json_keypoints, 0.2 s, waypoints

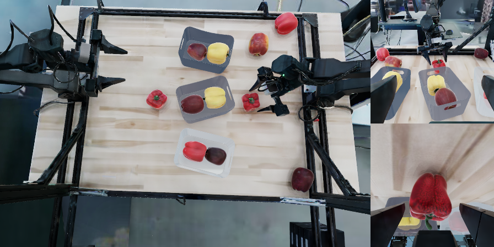R -16 -224 60, -24 62 -75, -94 -33 3, 80. L 4 221 280, 1 -99 -16, -100 -1 0, 80. Camera -309 25 959, 21 1 -98, 3 -100 0
{"right": {"points": [13.1, -298.1, 150.1, 31.4, -207.5, 58.7, -62.9, -240.5, 61.7]}, "left": {"points": [3.2, 339.2, 299.4, -46.1, 220.6, 279.5, 53.8, 221.2, 279.7]}}

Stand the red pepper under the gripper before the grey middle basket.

{"right": {"points": [15.4, -304.1, 163.0, 33.3, -213.5, 71.5, -61.0, -247.0, 74.6]}, "left": {"points": [3.2, 337.6, 298.5, -46.3, 219.2, 277.2, 54.1, 219.7, 277.6]}}
